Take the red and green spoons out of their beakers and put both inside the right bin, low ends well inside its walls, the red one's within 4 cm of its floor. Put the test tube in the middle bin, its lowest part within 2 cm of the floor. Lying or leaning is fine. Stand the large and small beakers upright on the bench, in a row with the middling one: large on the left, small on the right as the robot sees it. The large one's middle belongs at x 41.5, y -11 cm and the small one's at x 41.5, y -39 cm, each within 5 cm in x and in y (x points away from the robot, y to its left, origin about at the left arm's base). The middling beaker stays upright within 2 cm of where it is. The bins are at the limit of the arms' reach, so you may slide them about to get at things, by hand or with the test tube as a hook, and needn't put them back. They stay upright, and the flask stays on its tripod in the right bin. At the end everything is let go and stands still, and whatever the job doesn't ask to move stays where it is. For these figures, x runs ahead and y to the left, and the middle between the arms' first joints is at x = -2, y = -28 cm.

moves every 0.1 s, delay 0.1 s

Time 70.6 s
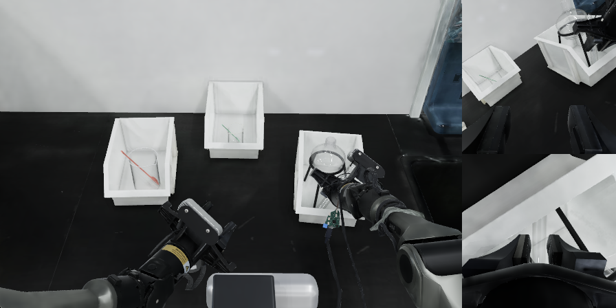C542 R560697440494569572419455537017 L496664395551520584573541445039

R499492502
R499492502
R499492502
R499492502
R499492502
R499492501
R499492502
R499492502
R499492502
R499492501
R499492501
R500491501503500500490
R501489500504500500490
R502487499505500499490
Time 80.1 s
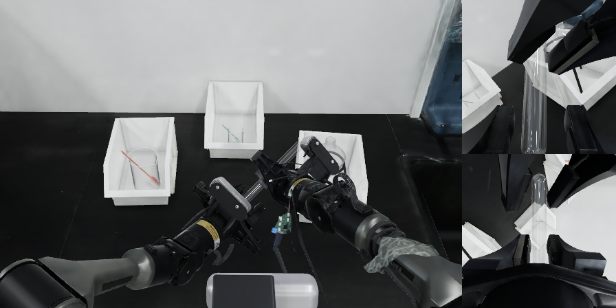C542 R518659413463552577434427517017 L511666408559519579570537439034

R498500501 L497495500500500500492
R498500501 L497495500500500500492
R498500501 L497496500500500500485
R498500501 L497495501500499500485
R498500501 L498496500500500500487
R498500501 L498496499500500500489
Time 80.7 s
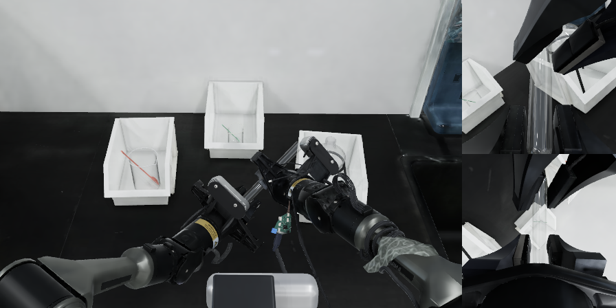C542 R518659413463552577433427517017 L510666408558519579570537439017

R498500501 L498496499500500500493
R498499501 L498496499500500500493
L498496499500500500493
L498496499
L498496499
L498496499
L498496499
L499496499
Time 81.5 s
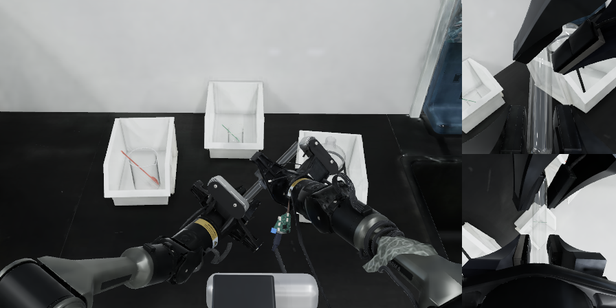C542 R518660413463552577434427517017 L510666408558519579570537439017

L499496499
L499496499
L499496499
L499496499
L499496499
L500496499
L500497499
L500497499
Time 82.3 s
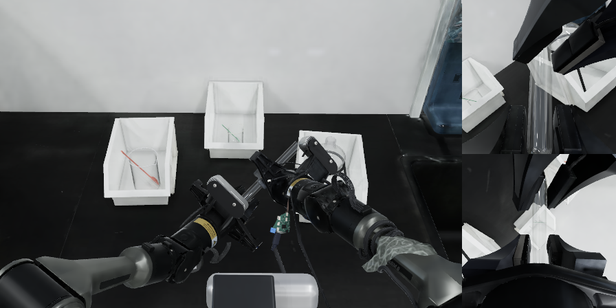C542 R517659413463552577434427517017 L509666408558520579570537439017

L500498499
L501498499
L501497499
L501498499
L501498499
L501498499
L501498499
L501498499
R500501500500500499528 L501498499
R500501500500500500528 L501498499
R500501500499501500519 L501498499
R501502499
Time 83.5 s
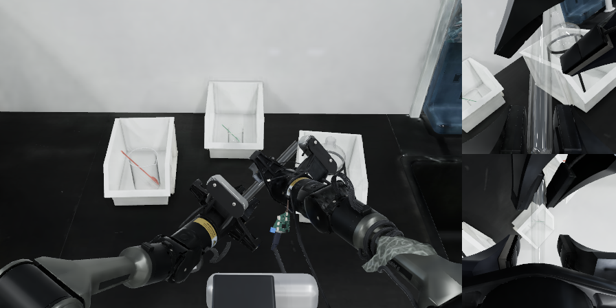C542 R517659414462551577434427516043 L509665408558520579570537439017

R501503499
R501504499
R501504498
R505500501496497499500
R509497503493494500500
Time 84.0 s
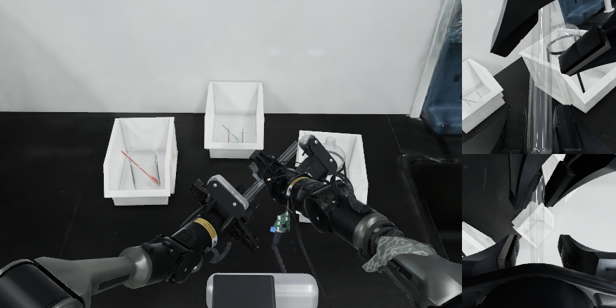C542 R517658414462550578434427516044 L509665408558520579570537439017

R512495504491491500500
R514496504489490501500
R513496504488489501500
R511496504487489502500
R509496503486489502500
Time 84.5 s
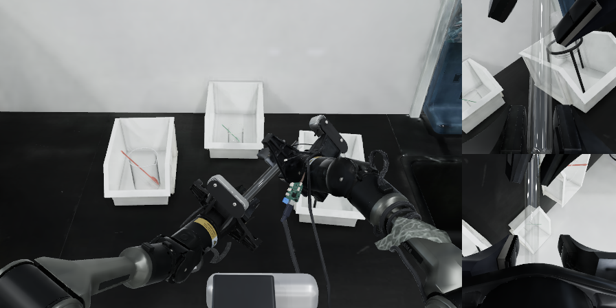C542 R522653417453555569433427513044 L509665408558520579570537439017

R508496501486489503500
R506496499486490503500
R506496498486490503500
R505495496487491503500
R505495495487491503500
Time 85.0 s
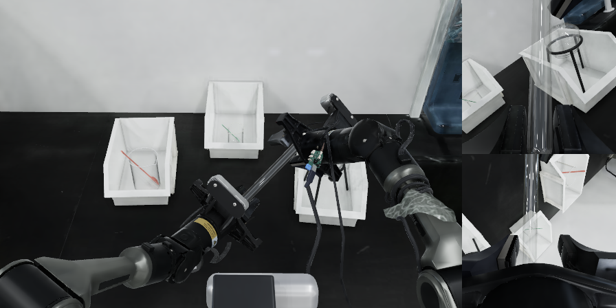C542 R527649422447562558432428515044 L509665408558520579570537439017

R501497492489493503500
R498500489491494503500
R495502488492496504500
R495502488493497504500
R495501488494497504500
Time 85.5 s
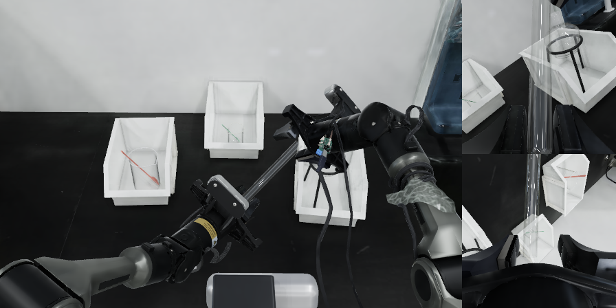C542 R529648424445565552431429515044 L509665408558520579570537439017

R495501488494497504500
R495501488494497504500
R495501488494497504500
R495501488494497504500
R495501488494497504500
R496501489495497503500
R498501492496498502500
R499500495
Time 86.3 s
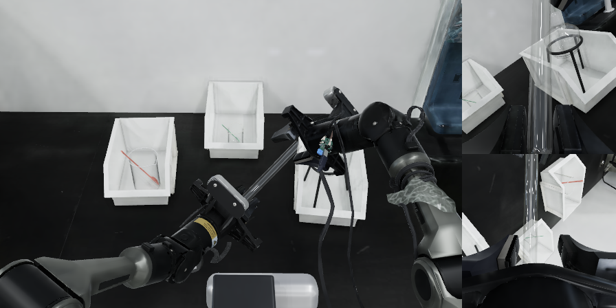C542 R528648422442565549433428517044 L509665408558520579570537439017

R500500496
R500499497
R500499497
R499499497
R499499497
R499499497
R499499497
R499499497
R499499498
R500499498
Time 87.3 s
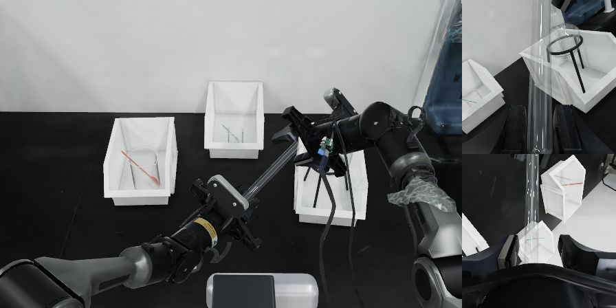C542 R527649421441566547433428517044 L509665408558520579570537439017

hold
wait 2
R501501501501500500491
R501504503502500499491
R502506505502499499495
R502506507504499499500
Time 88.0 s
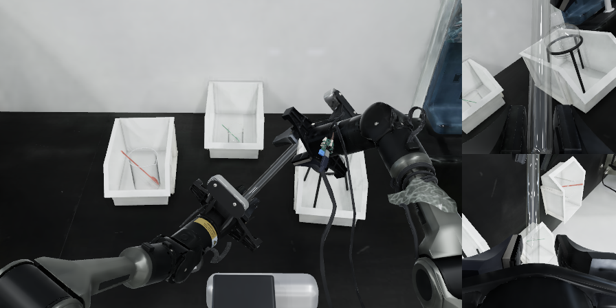C542 R528649421441566547433428517035 L509665408558520579570537439017

R502504506503500499500
R501505505
R500503504501500499465
R500503504501500499465
R500502503501500500481
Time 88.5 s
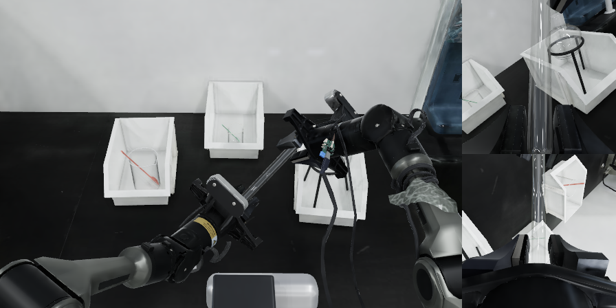C542 R528650422441565548433428516019 L509665408558519579571537439017

R499502503501500500484
R499502503501500500484
R499502503501500499484
R499502503
R499502503
R499502503
R499502503
R499502503
R499502503
R499502503
R500501503
R500501503
R501501503
R501501502
R501500502
R501500502
R501500502
R501500502
R500500502
R500500502
R501500502
R501500502501500500514
R501500502501500500512
R500500502501500500509
L497500503
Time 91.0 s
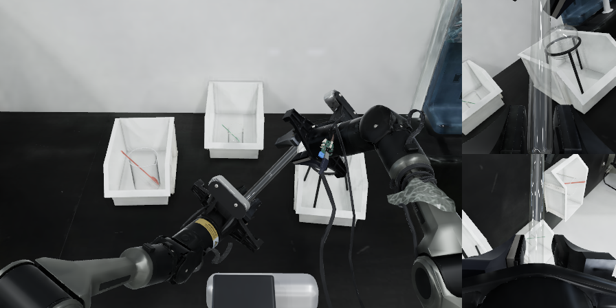C542 R528651423442565549432428515029 L510665407559519579570537439017

R499498497 L495500504
R499497496 L496499503
R499498498501500500500 L496499503
R498499499502501500500 L496500503
R498500501502502500500 L496500503
R498501501502502500500 L496500503
R498500500502502500500 L496499503
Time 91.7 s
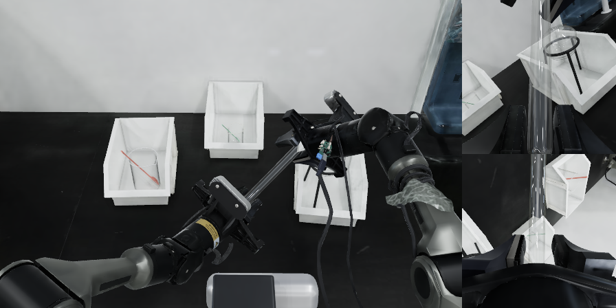C542 R529652425443564551433428515029 L510665407559519578570537439017

R498500500502503499500 L496499503
R499498498 L497500503
R500496497 L497500502
R500496496500501501472 L497500502
R500496495500500501472 L497499502
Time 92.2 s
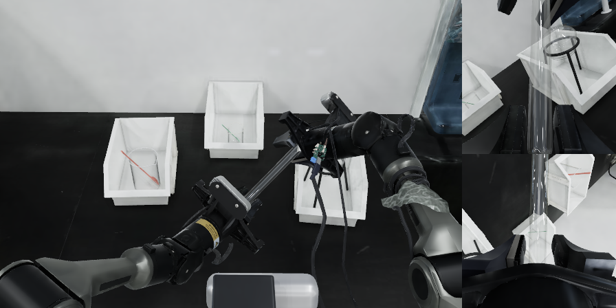C542 R528653426445564554432429515023 L510665407559519578570537439017

R500495495500500501484 L497500502
R500495495500500501484 L498500502
R500495495500500501484 L498500502
R499495495 L498500502
R499495495 L497500502
R499495495 L497500502
R500495495 L498500502
R500495495 L498500502
R499496496 L498500502
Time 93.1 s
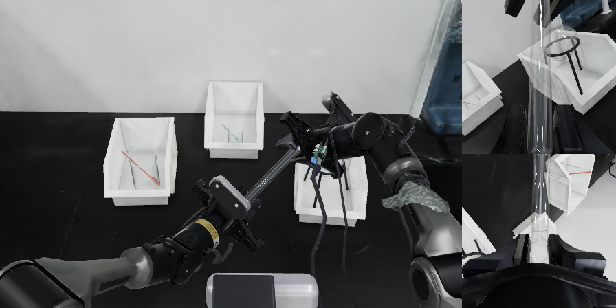C542 R528653426445564555432429515017 L510665407559519578570537439017

R499496496 L498500502
R499496496 L497500502
R499496496 L498500502
R499496496 L498500502
R499496496 L498500502
R499496497 L498500502
R499496497 L498500502
R499497497 L498500502
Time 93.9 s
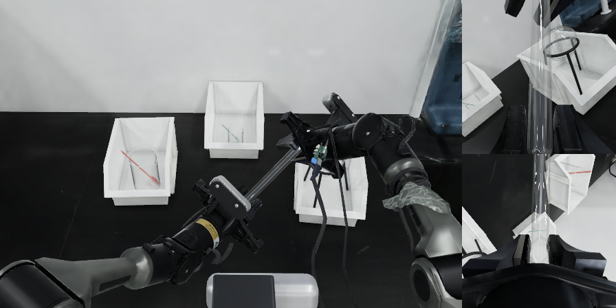C542 R528653426446563555432428515017 L511665407559519578569538438017

R499497497 L497501502
R499497497 L497501502
R499498498 L497501502
R499498498 L498501502
R499498498 L498501502
R499498498 L498501502
R499498498 L498501502
R499498498 L498501502
R499498498 L498501502
R499499498 L498501502
R499498498 L498501502
R499499498 L498501502
R499499498 L498501502
R499499498 L498501501
R499499498 L498501501499499500523
R499499498 L498501501499499500523
L498501501500499500514
R501503503
R501504504 L502500499
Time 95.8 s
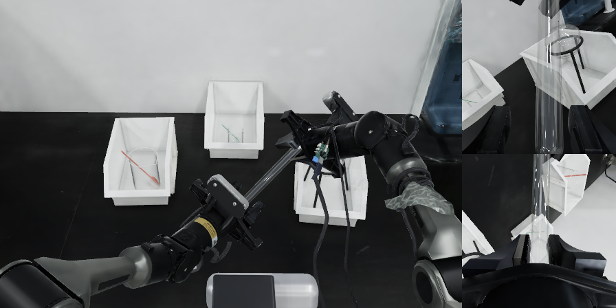C542 R528651424444563554432428515017 L509665408558520579570537439039

R501504504 L502500498
R501504504 L496500489
R501504504 L489500480
R501504504 L478499478498499500500
R501504504 L471494480497497499500
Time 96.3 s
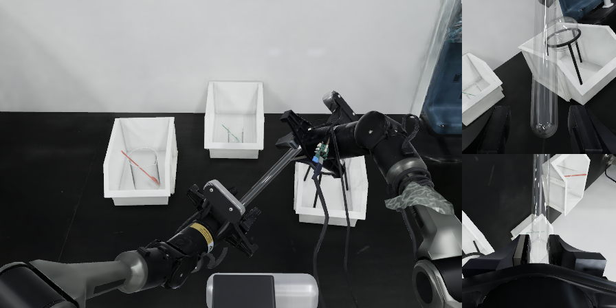C542 R528651424444563554432428515017 L507667405558522579570536439039

R501502506504501499490 L464492493494494497500
R501500508508502499490 L461496503491491497500
R502500507508502498490 L469500506491492498500
R502497507512502497490 L471502508490492499500
R502492508516502496490 L469502511489491498500
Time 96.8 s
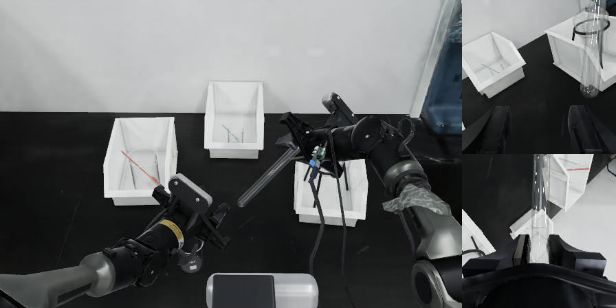C542 R528652427446561559432428512017 L491664405549527583578528445039

R502491507515502497490 L474500510490493498500
R503490508517503495490 L472498513490491497500
R503489509520505494490 L470497515488490497500
R503490507517504494490 L478498511491493498500
R503489508517507493490 L475498513490491497500
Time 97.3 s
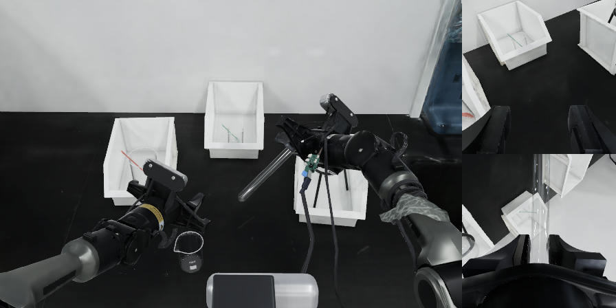C542 R528651430451550572428431500017 L478664411538539584587516454039

R504488509518509492490 L471499514489490497500
R505490507515508493490 L479499511491493499500
R504489506517507492490 L477502513489492498482
R502488506519506490490 L474505516487489496482
R503489507522504487490 L471506520486487494491
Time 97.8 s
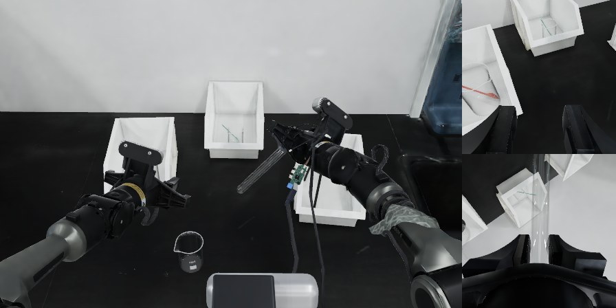C542 R527650433462540583422437494017 L467661417528547584594506465027

R502490506523501485490 L469507522485485494500
R503490506521500485490 L472509523486485494500
R501492504517495489490 L484509515490490497500
R498494504517492489490 L485509515491490497500
R496496504519490487490 L484508519491488496500
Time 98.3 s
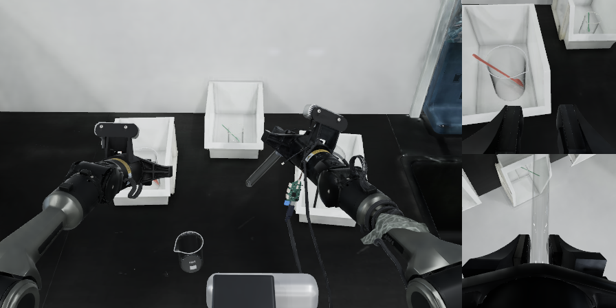C542 R528649434468528591413452484017 L456662426516558580599493485022

R497498505521490485490 L480508523490486494500
R498497505522494485490 L477508525489484493500
R499495505523497485490 L477509524489484493500
R499494505523500484490 L478508523489484494500
R499493504522501486490 L481507520490485495500
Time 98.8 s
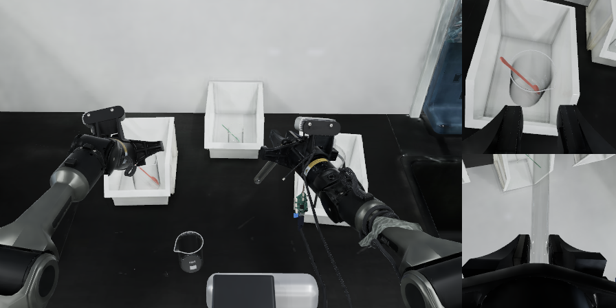C542 R527651437464514592408476468017 L448665438506567574597480510022

R499492502518501489490 L485505513492489497500
R498492501516501491490 L488504509493491498500
R497491500514500492490 L489502507494492499500
R497491500513500492490 L490500506495493499500
R498491499512500493490 L491500503495494500500
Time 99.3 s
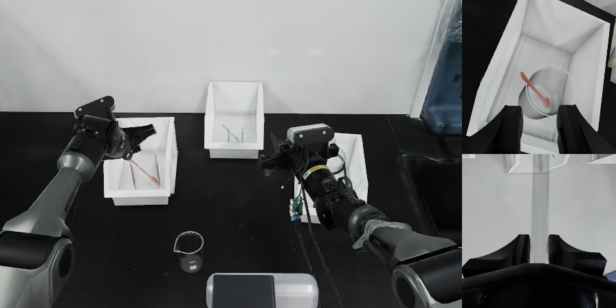C542 R528652439467504594406495467017 L443668446499573568592474528022

R497491499511500495490 L493498501496496501500
R497491498510500496490 L494497500496497501500
R497491498510500496490 L494497500497497501500
R497491498510500496490 L493497500497496501500
R498490498510499496490 L494497499496496501500
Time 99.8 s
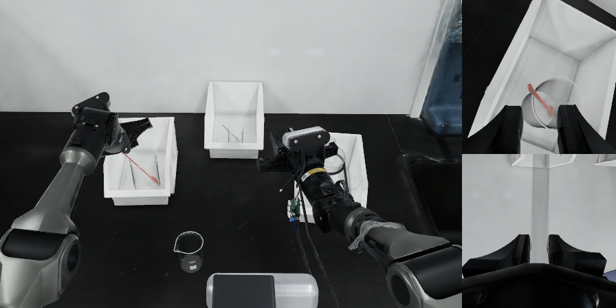C542 R527652440468499595405503469017 L441669450497575566589472536022

R498490497508499497490 L496496497497498501500
R497490497507499498490 L497496494497499502500
R497489496506498499490 L499494493498500503500
R498490496506498499490 L500493493499500503500
R498489496506498499490 L500494493499501503500
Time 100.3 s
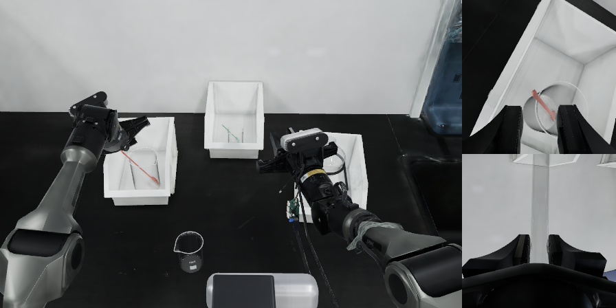C542 R527652441469498595405507469017 L439670451496576564588472539022

R497489496506498499490 L500494493499501503500
R497489496506498499490 L500493494499501503500
R497489496506498499490 L500493494499501503500
R497489496506498499490 L500492494499501503500
R496489496506498499490 L500492494499501503500
R496489496506498499490 L500493494499501503500
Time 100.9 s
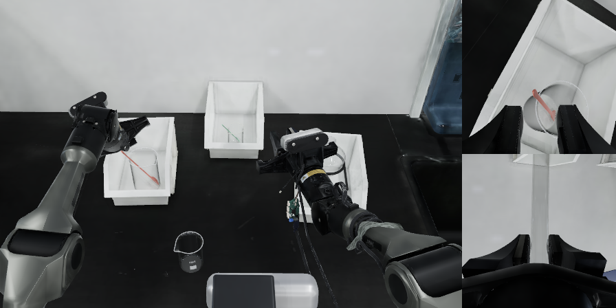C542 R527652440469497595405507469017 L439670451496577564587472540022

R497491497504499499490 L500493493499501503500
R498493497504499499490 L500494493499501503500
R498493497504499499490 L500494493499501503500
R498493497503499500490 L500494493498501503500
R498493497503499500490 L500493493499501503500
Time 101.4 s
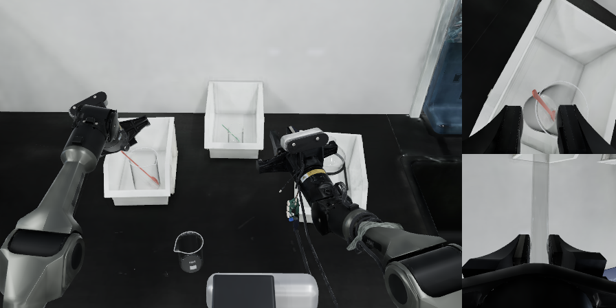C542 R527651440469496595405507469017 L439670451496577564587472540022

R498493497503499500490 L500493493499501503500
R498493498503499499490 L500493493499501503500
R499493498503499499490 L500493493499501503500
R499493497503499499490 L500493493499501503500
R499493497503499499490 L500493493499501503500
R498493497503499499490 L500494494499501503500
R498493497503499499490 L499494495
R498493498503499499490 L499496497
R499493498503499500490 L500498498
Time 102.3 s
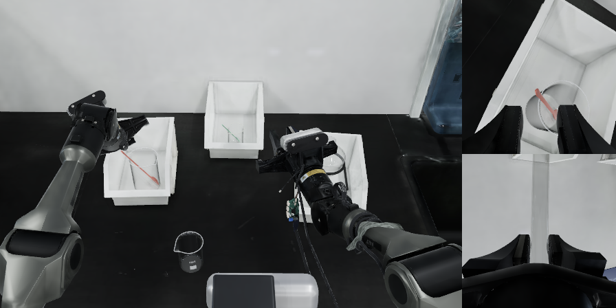C542 R527651440469496595405507469017 L439669450495577564588473540022

R499493498503499500490 L500499498
R499493497503499499490 L500498498
R498493497503499499490 L500498498
R498493498503499499490 L500498498
R499493498503499499490 L500499498
R499493498503499500490 L500499498
R499493497503499500490
R498493497503499499490
R498493497503499499490
R492492508505499499490 L501502501500497499500
R486490519507500498490 L502505503500493496500
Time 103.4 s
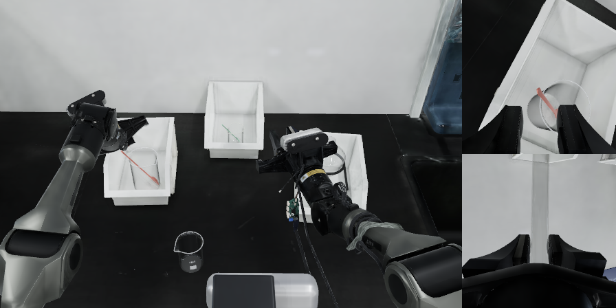C542 R527652441469496595405507469017 L438668450494577564588474540022

R480488530510501498490 L502507504500491494500
R478487534510501497490 L503508505500490493500
R478486533510501497490 L503510506500491494500
R479486534509502497490 L502510506500491494500
R479484534510502497490 L502511506501490494500
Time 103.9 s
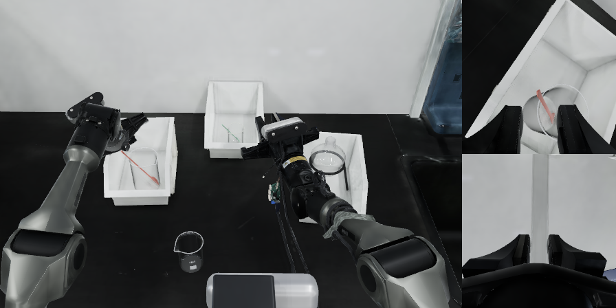C542 R520652453469489595405513471017 L438670450492577563582469548022

R482483527509501498490 L502509505500491495500
R487489522508501499490 L502510506501490494500
R490492520507501499490 L502510506501489493500
R494497518506500499490 L502512507501488492500
R496500517505500499490 L502512507501488492500
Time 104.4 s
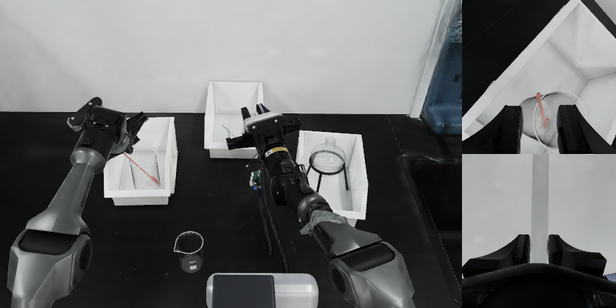C542 R513657467471484594405517474017 L439673452489577563571462559022

R497500514505500500490 L501514509501490494500
R499497514505500500490 L500516510501491495500
R502487508505500500490 L498517512500494497500
R504479502505500500490 L498517512500497499500
R505474495504501500490 L498512508
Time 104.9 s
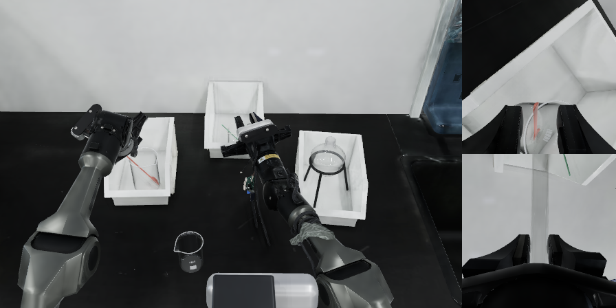C542 R510667474470485594406518472017 L439679456487577562561456566022

R503474490502501500490 L498506504
R501477484500500499490 L498501501
R498479480499500498490 L498499500
R496480476500499499490 L498499500500499500478
R493480472501498499490 L498499500500499500478
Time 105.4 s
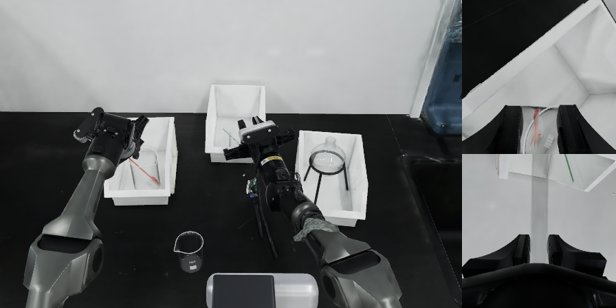C542 R512668470471491595405518473017 L439681458487577562560457567015

R492481466502497500490 L498499500500499500492
R492482461502496500490 L498500500
R491483457502496500490 L498500500
R490484455502495500490 L498500500
R490485454502495500490 L498500501
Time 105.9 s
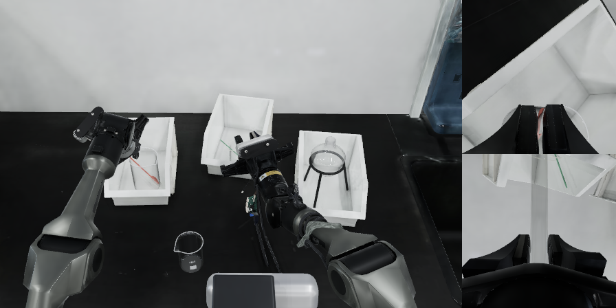C542 R509670457469497595406518470017 L439681458487577562560456567002

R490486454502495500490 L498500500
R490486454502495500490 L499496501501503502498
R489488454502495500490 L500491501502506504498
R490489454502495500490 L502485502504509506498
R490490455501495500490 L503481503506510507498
